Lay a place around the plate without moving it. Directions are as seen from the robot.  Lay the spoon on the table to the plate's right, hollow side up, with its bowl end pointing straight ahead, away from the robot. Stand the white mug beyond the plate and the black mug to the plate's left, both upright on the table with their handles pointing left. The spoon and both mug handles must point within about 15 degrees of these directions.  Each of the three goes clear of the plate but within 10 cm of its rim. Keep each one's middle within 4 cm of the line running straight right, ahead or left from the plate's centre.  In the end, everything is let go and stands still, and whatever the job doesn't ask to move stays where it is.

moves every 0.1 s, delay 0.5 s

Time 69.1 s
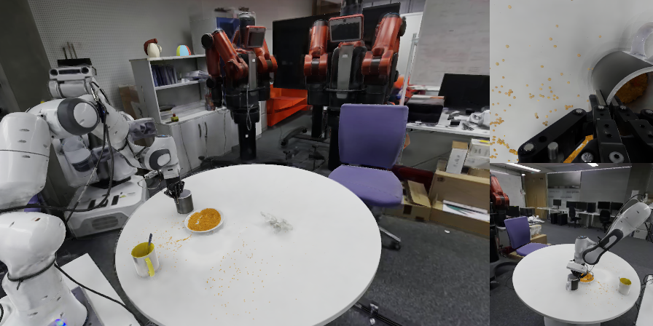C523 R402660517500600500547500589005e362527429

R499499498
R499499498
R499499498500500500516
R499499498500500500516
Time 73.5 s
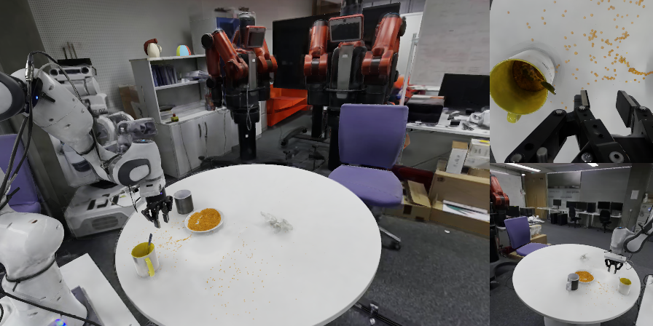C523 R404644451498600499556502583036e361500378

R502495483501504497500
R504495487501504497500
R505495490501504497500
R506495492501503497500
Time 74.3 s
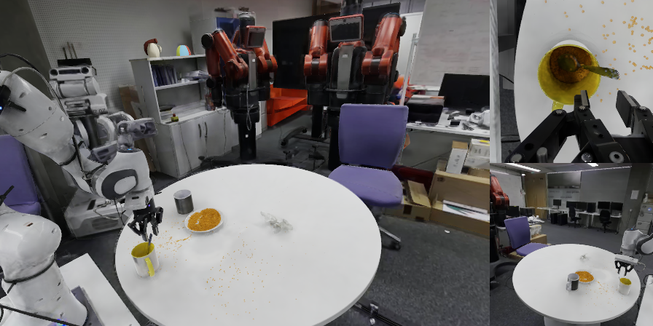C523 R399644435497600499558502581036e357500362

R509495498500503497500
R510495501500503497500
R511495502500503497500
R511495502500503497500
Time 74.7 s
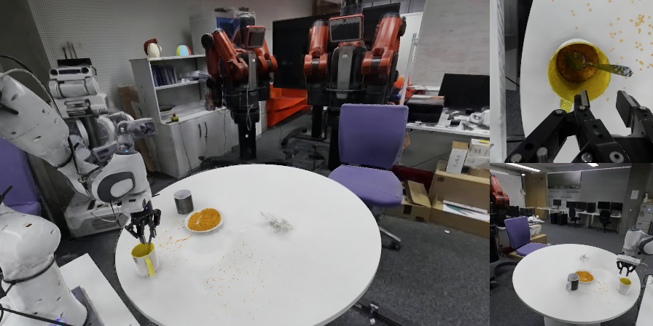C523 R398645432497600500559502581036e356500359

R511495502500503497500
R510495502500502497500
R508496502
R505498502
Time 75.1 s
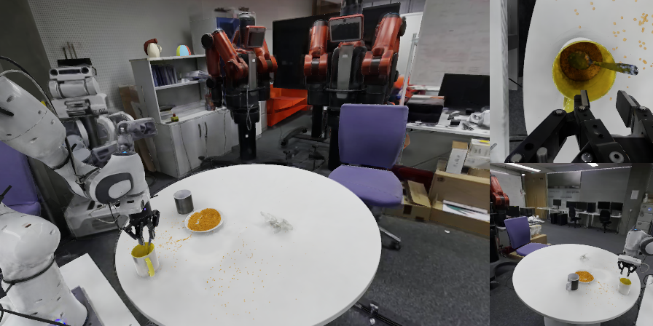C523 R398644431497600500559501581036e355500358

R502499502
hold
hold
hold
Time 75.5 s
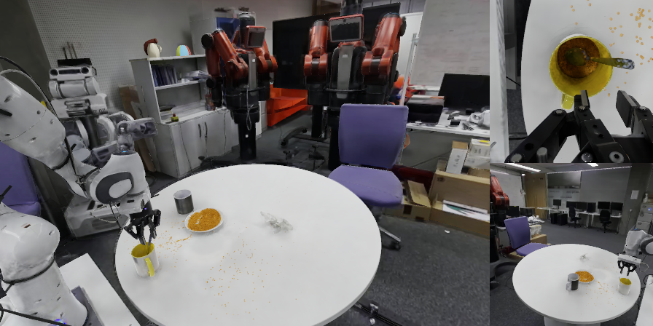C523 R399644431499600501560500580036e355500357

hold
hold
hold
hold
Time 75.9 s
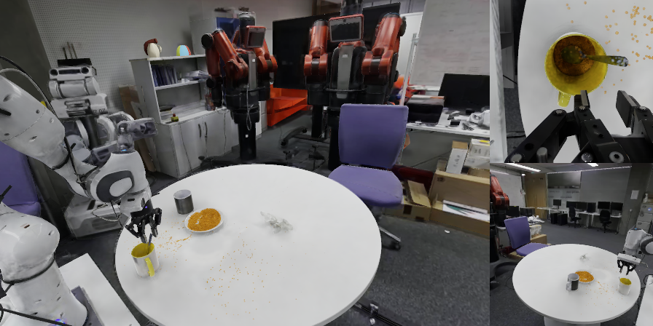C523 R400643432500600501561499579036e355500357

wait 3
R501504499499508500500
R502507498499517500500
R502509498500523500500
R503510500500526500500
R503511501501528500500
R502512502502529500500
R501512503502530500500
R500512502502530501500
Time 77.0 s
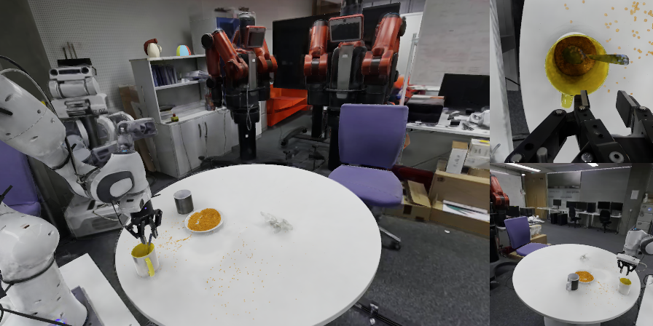C523 R400644431500600499567500574036e355500358

R500512502502530501500
R500512502502529500500
R501512502502529500500
R500512503502530500500
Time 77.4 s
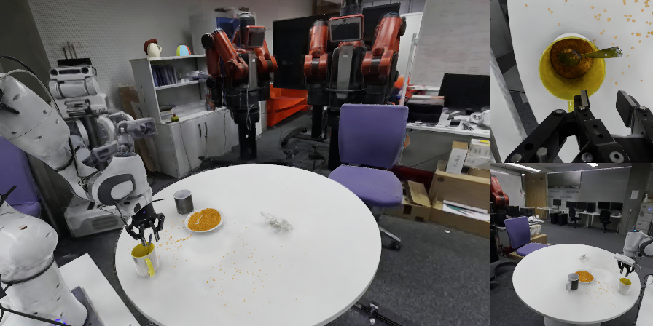C523 R401647430501600498584500554036e355499363

R500524503502523500500
R500534503502516500500
R500535501502510500500
R500528500501507501464
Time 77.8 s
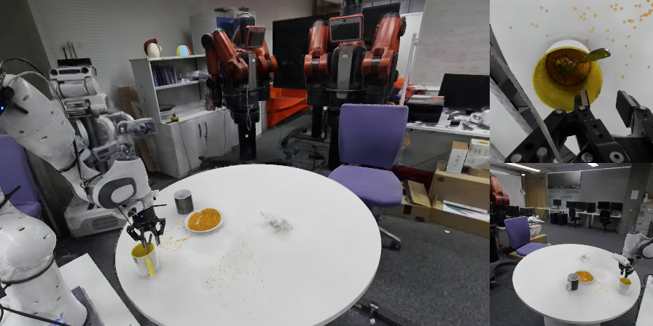C523 R401650430501600498596500528036e356499368

R500517500501504500464
R501507503501502500466
R502501505502501500477
R502498506502502500488
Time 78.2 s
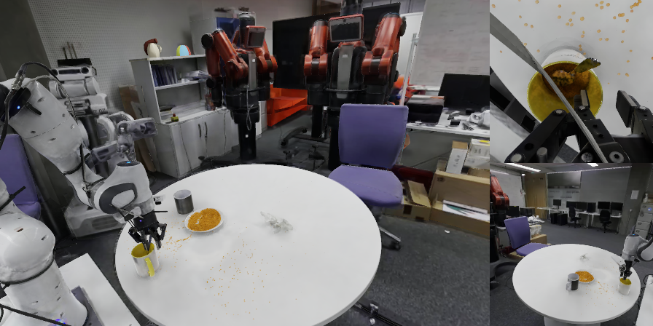C523 R401655430501600499600499507036e359500374

R501498505502501500494
R501499503502500499495
R500499503502499499495
hold
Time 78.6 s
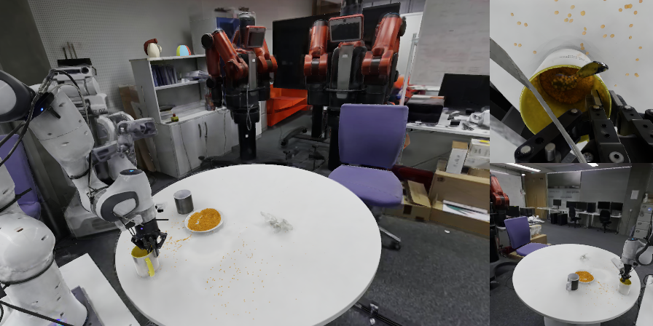C523 R401661429500600498600500504009e363501382

hold
hold
R499500498
R499493498
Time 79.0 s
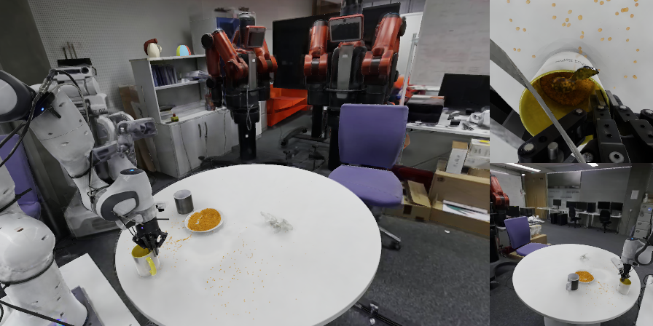C523 R401661430500600499600500502005e363501383

R499485498
R499469498
R499453498
R500455497
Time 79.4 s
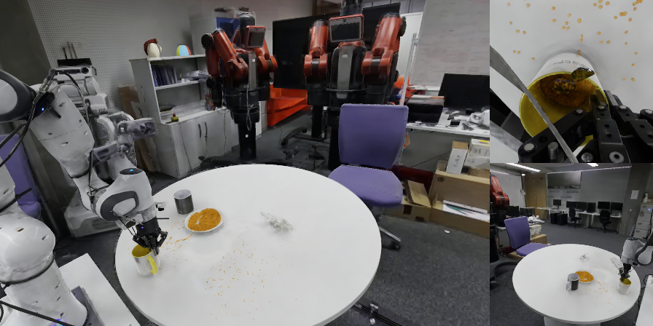C523 R402660431501600500600499503005e363501382

R501463497
R502475494
R501486492
R501491491497502499496
R502493492497502499496
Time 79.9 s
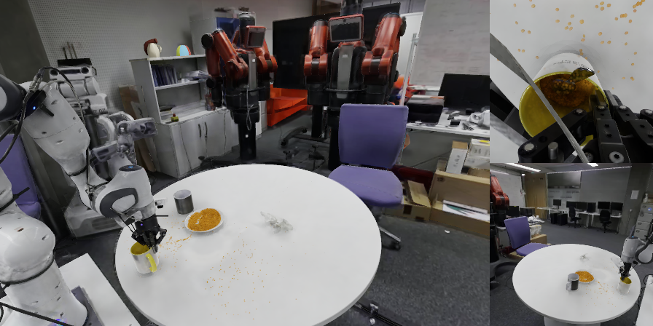C523 R401656432500600500600500504005e361500378

R503493494498502499496
R503493498
R501495500
R500498501
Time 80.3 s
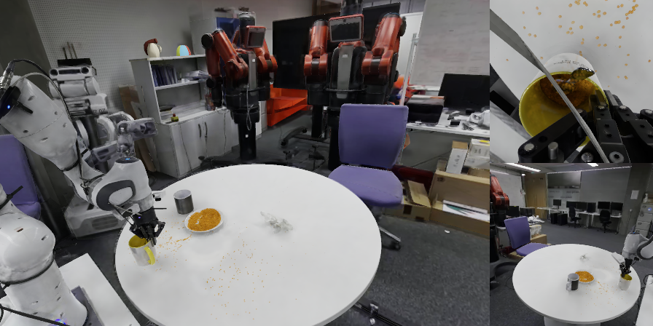C523 R401650432500600502600500505005e356499369

hold
hold
R500502499
R500502500
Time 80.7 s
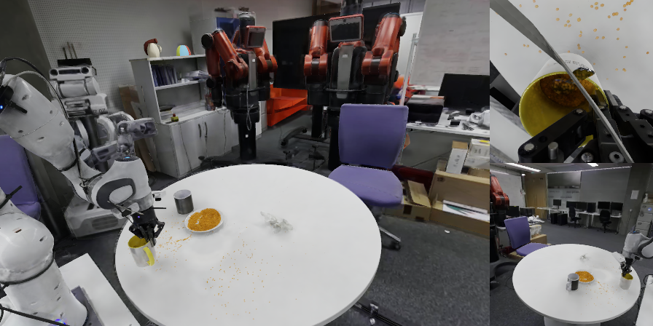C523 R401649430501600500600499503005e355499367

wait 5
R507501508500492500496
R513501516500484500496
R519501524500476500496
R522502529500472501496
R523503531499471501496
R523504532499471502496
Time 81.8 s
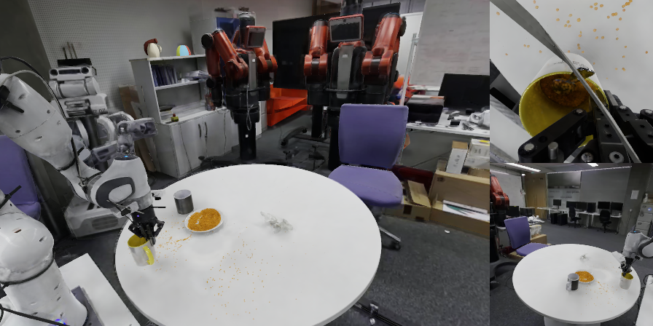C523 R401648430501600500600499503005e354499367

R523504532499471502496
R523504532499471502496
R523504531499470502496
R522504531499470502496
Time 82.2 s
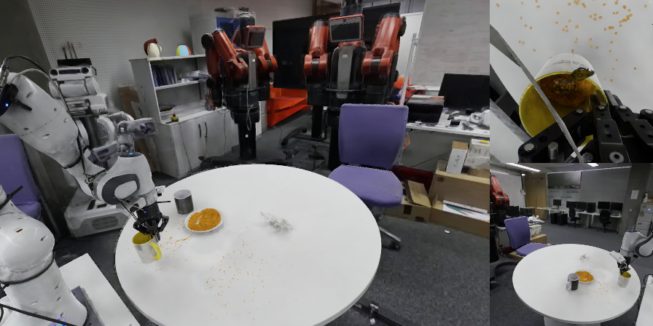C523 R405647435502600500597498523005e357499370

R522504531499470502496
R522504531499471502496
R522503531499471502496
R522503532499471502496
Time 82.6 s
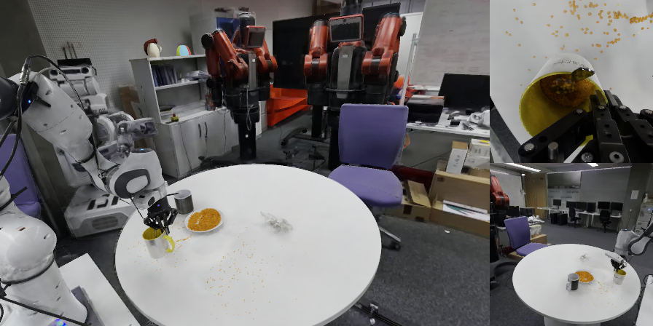C523 R412647443502600501587498550005e361500378

R521503532499470502496
R520504533499470502496
R519504534499470502496
R520504533499471502496
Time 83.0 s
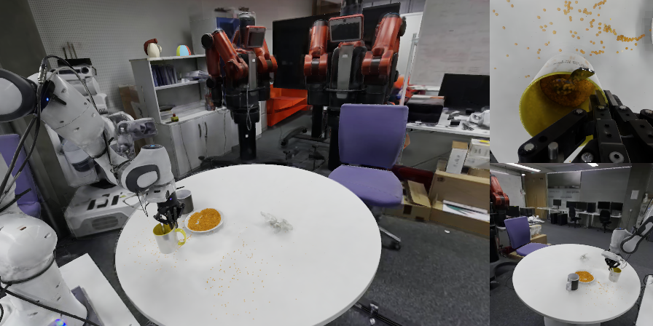C523 R418647451502600501569498572005e364502385

R521504533499471502496
R522504532499471503496
R522504532499471503496
R521504532500470503496
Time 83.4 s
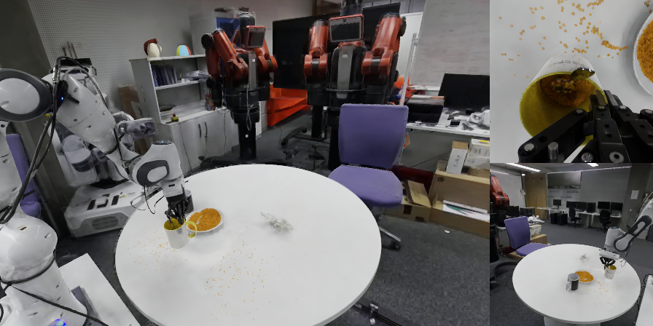C523 R424647459502600501546498589005e367504392

R521505533500470503496
R520505534500470503496
R519505534500471502496
R519504535500471502496
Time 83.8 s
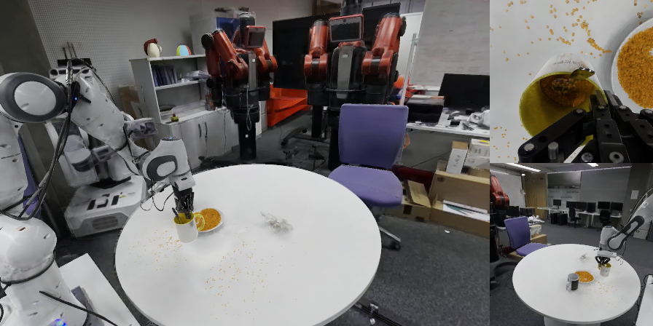C523 R428647466503600500522499598005e369507397

R518504535500471502496
R519504535500470502496
R519504535499470502496
R519505534499470502496
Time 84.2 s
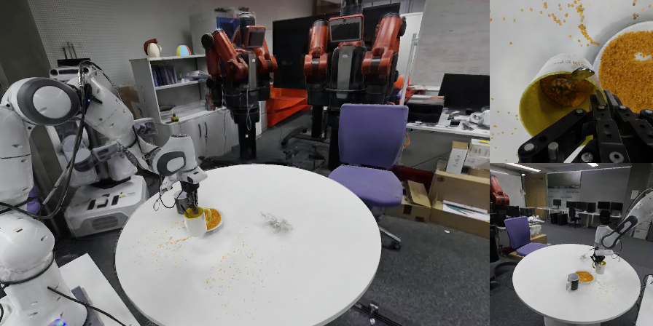C523 R435647475502600500490500599005e373511403

R519505535499469502496
R519505535499469501496
R519505535499469501496
R518505535499469501496
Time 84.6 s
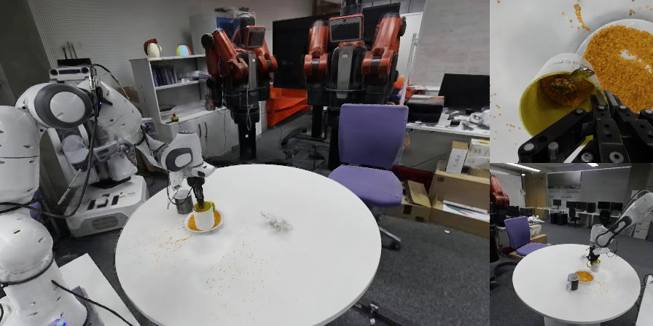C523 R439647484502600501463500593005e377515408

R518505536499469501496
R517505536499469501496
R517505537499469501496
R516505537500469501496
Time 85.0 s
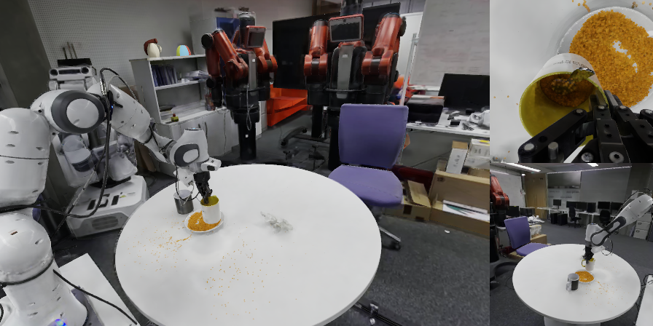C523 R443647492500600501439500579005e381519412

R516505538500469501496
R516505538500469501496
R516507538500469500496
R516509538500469500496
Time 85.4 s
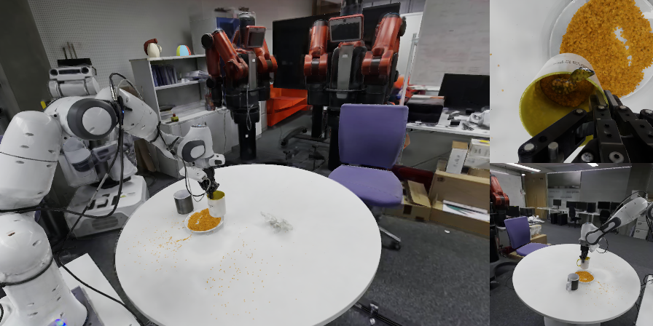C523 R447646501500600500419500558005e385525416

R515516536500469500496
R514522534500469501496
R511520525500477501496
R509523519500485501496
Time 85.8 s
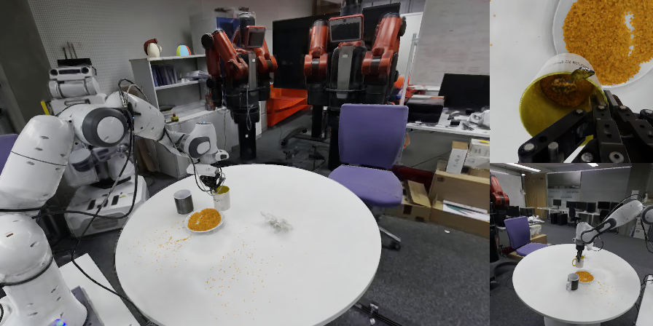C523 R450646510500600500406500533005e389531420

R507523513500491501496
R504522511500493501496
R503520509500494501496
R502518509500495500496
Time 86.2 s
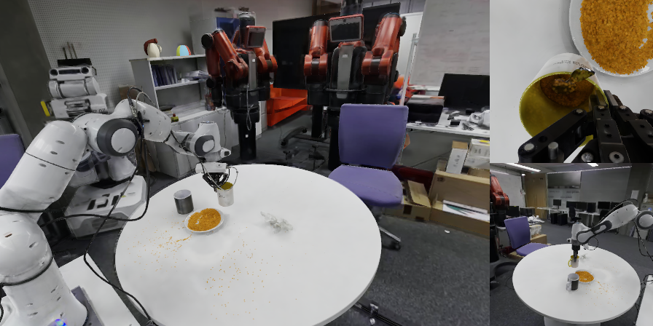C523 R453649518500600500400500506005e393539424

R502515508500495500496
R502514508501495500496
R501514508501495500496
R501514509501495500496
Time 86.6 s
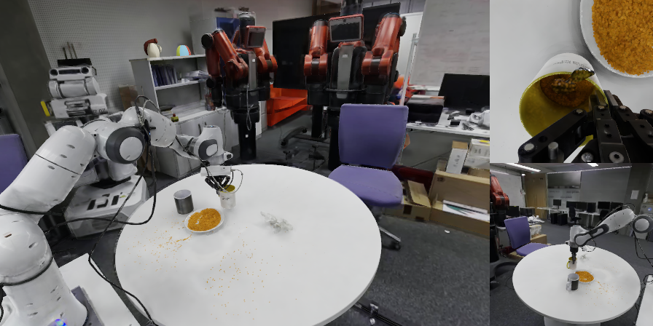C523 R455654521499600500400499499005e395546427

R502512509501496500496
R502509509501496500496
R502507508501496499496
R501505508501496499496
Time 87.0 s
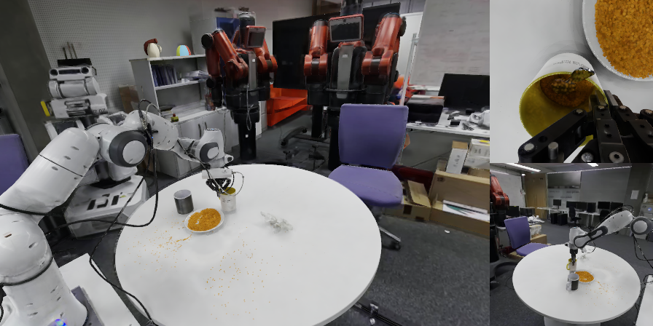C523 R455658521499600499400499498005e396548428

R501505507501496500496
R500505507501496500496
R500505506501497500496
R500504505
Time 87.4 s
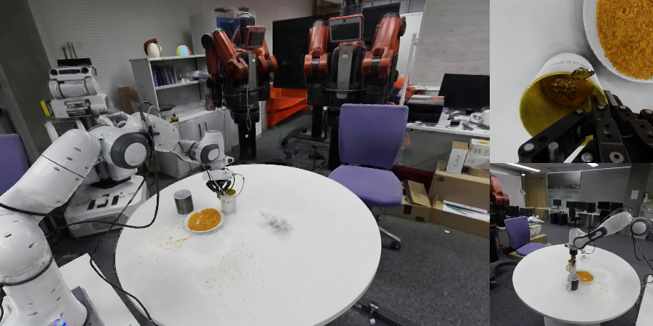C523 R455660521499600499400499497005e396550428

R500502503
R500502502
hold
hold
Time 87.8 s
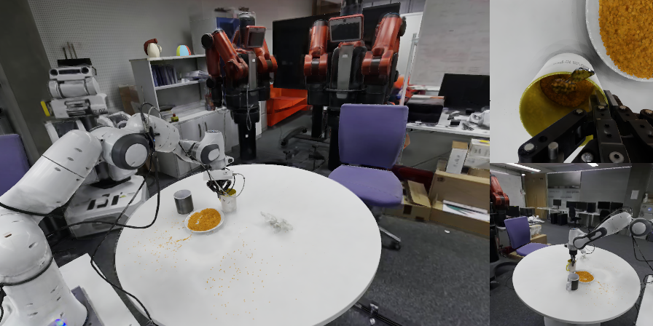C523 R455660522499600499400499495005e396551429

R499502499
R499502499
R499502499
R499502499
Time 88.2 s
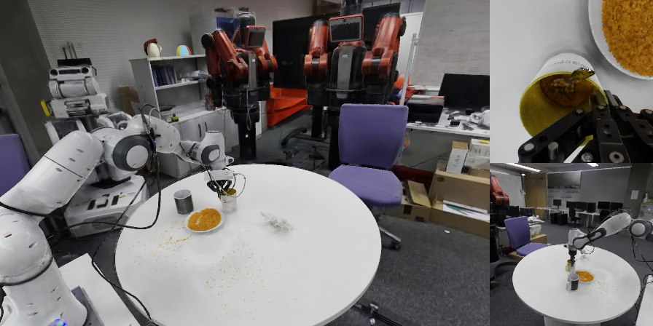C523 R456661523499600500400499494005e397552429

R499502499
R499502499
R499502499
R499501499500500500516
R499501499500500500516
R499501499500500500516
R500500499500500500506
R501498499
R502498499
R502498499
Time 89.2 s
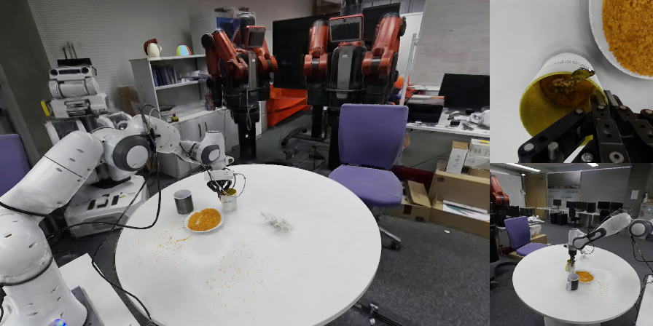C523 R456661523499600500400499494010e397552429

R501498499
R500498499
R500498499
R499498499
R499482499500500500515
